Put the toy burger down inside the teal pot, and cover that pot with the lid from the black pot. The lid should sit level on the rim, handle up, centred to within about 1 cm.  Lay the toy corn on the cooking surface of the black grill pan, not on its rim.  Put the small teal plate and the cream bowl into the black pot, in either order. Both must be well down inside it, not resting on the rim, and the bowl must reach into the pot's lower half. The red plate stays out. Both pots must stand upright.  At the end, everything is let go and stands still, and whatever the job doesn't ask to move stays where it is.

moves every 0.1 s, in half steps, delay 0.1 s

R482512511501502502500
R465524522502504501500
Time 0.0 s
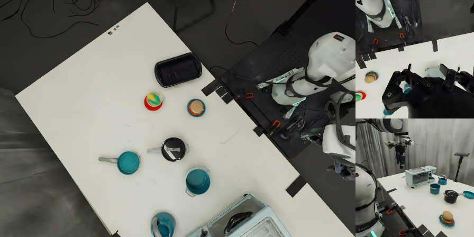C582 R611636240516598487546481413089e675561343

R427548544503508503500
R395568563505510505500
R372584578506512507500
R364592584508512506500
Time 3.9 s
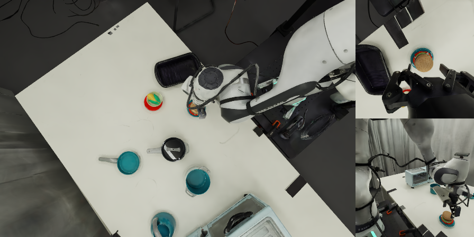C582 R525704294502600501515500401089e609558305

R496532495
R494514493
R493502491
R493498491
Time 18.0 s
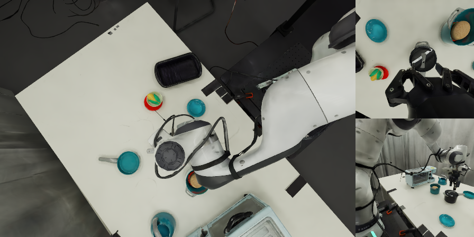C582 R496686241500600500500500400069e595571287

hold
hold
R501496502
R502496501
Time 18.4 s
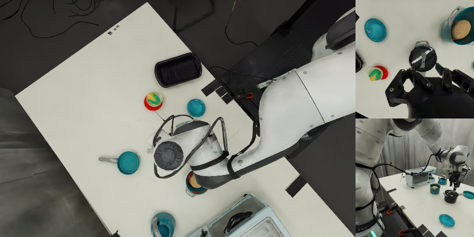C582 R495686241500600500500500400069e595572287

R502498501
R502498501
R502498501
R502498501
R502498501
R502498501
R502498501
R502498501
R502498501
R502498501
R502514499502504499471
R501530498502508499471
R501542498502508499473
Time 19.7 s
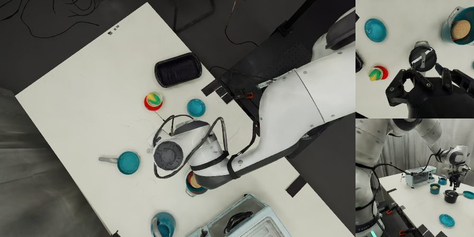C582 R495686240500600500499500400056e595572287

R499552496500506500483
R495552497501504502494
R492546494
R490534494
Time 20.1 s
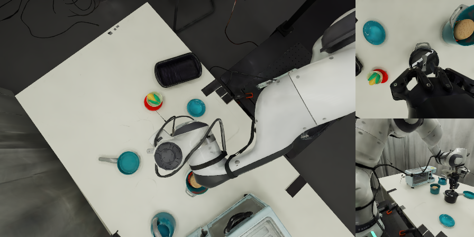C582 R496691241502600501497501400040e594573287

R490524494
R490516494
R492514494
R492512494
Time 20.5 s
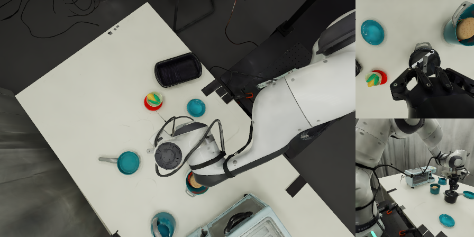C582 R496693241502600501497501400040e593574286

R494512493
R496510495
R499506496
hold
